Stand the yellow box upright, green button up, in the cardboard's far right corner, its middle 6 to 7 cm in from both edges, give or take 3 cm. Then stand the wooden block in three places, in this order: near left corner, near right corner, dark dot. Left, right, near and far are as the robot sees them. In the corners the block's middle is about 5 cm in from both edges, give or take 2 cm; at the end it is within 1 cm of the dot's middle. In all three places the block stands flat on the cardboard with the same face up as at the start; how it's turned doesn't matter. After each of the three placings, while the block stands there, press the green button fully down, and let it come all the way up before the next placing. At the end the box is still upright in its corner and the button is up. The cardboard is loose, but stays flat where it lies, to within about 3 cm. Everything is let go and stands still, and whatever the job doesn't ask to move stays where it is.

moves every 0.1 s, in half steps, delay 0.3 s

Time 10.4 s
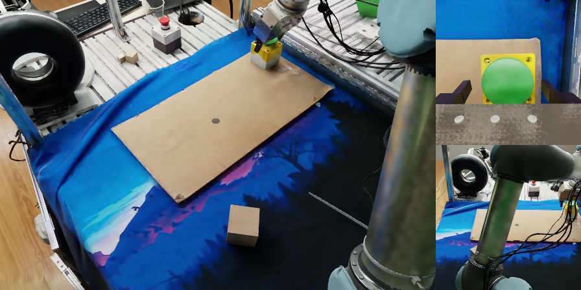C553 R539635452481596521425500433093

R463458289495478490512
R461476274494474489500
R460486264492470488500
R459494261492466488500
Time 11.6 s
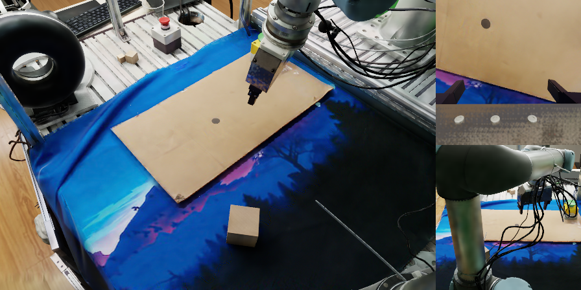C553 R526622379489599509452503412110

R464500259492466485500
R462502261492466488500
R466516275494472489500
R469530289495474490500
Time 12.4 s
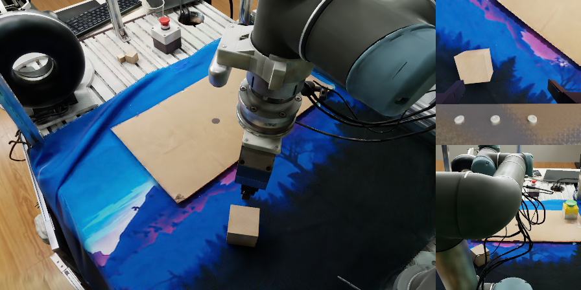C553 R516625323498600501479501402110

R496548466
R498532482
R500518492
R501508496
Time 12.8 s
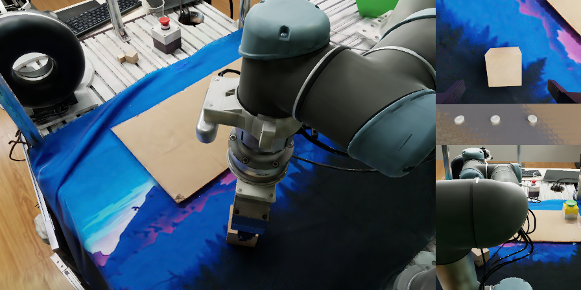C553 R515633312500600500483500401110

R501504499
hold
hold
hold
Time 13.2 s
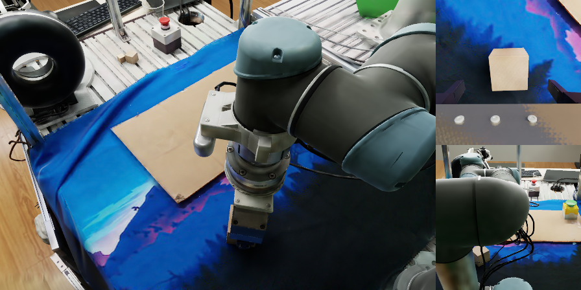C553 R515635311501600500484500401110

hold
R500516500500496500500
R500534500500492500500
R500556500500490500500
R500572500500490500500
R500572500500492500500
R500566500
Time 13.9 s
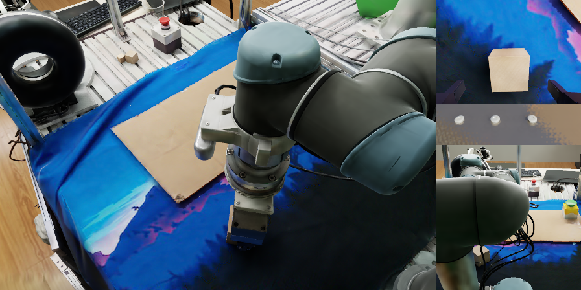C553 R515638311501600500486500401110

R500552500
R500540500
R500526500
R500516500
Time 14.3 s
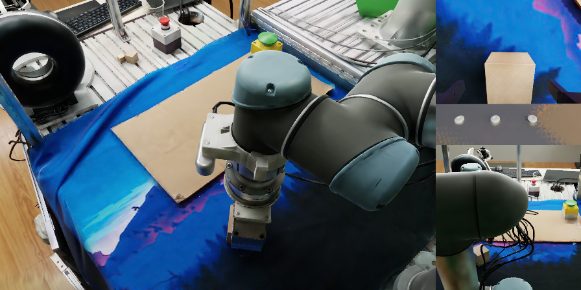C553 R515646311501600500489500401110

R500508500499500501460
R500504500499500501460
R500502500499500501460
R500500500500500500460
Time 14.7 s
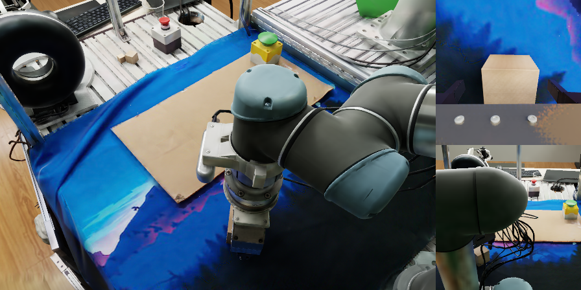C553 R515649311501600500489500401100

R500500500500500500460
R500498500500500500460
R500498500500500500460
R500498500500500500460
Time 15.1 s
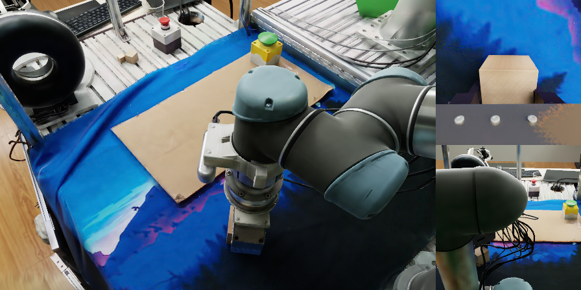C553 R515650311500600500489500401059

R500480500
R500460500
R500436500
R499420501
R500426500
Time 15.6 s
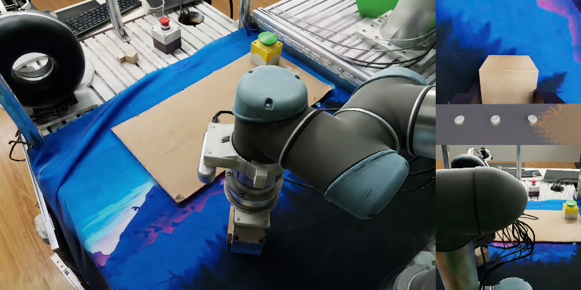C553 R515649311500600499489500401059

R500438500
R500458500
R499474501
R499484501
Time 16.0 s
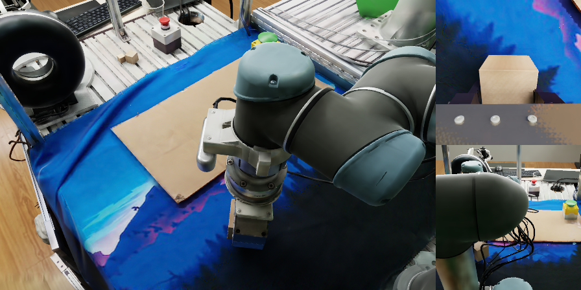C553 R515640311500600500489500401059

R499492501
R499494501
R499496501
hold
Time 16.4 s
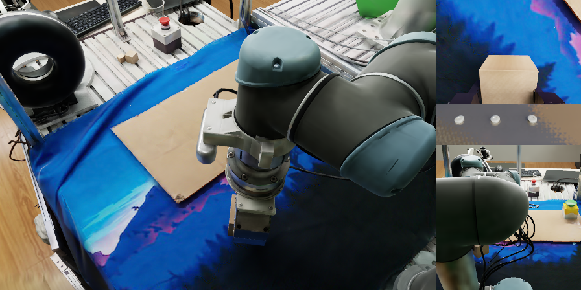C553 R515637311500600500489500401059

hold
hold
hold
R485500513500504500490
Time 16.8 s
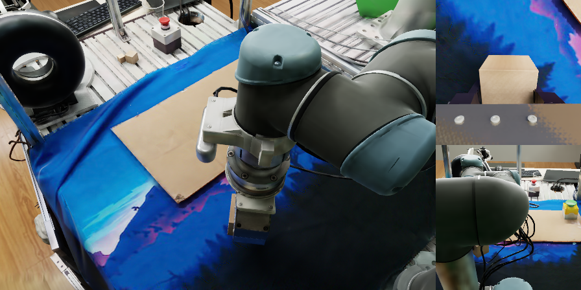C553 R515637311500600500489500401059

R469500528500506500490
R437502556500526500490
R411502581500546500490
R393502598500568500490
R382504607500584500490
R377508612500594500490
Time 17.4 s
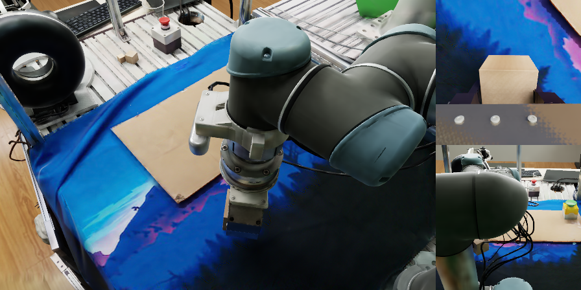C553 R510637316500600500483500401059

R374512615500598500490
R380524609500586500490
R389534602500574500490
R414548578500550500490
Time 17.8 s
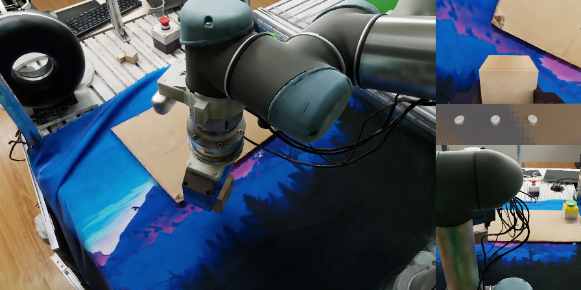C553 R496637328500600500450500413059

R437558556500532500490
R460556534500518500490
R478550518500508500490
R489536509
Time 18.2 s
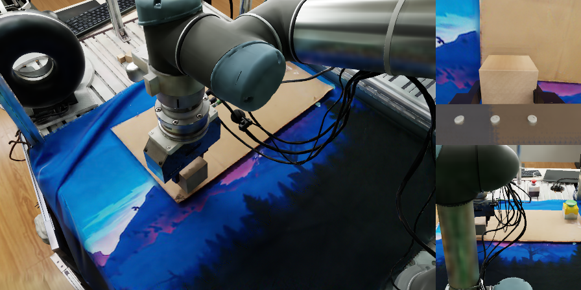C553 R484641340500600500428500431059

R494524503
R499516499
R500510500
R501508499
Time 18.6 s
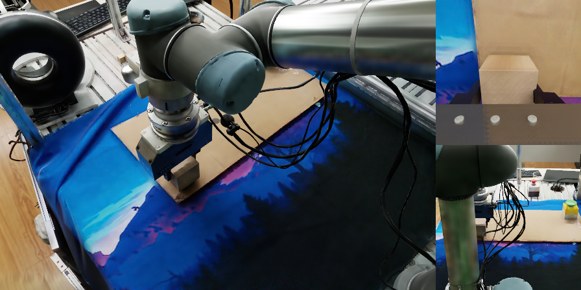C553 R481645342500600500425500434059

R501504499
hold
hold
hold
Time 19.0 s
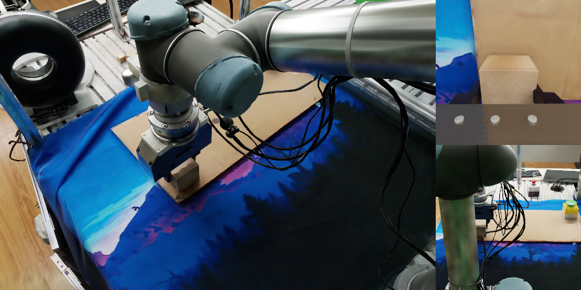C553 R481647342500600500425500434059

hold
R500498500500500500523
R500496500500500500523
R500474500500500500521
R500452500500500500505
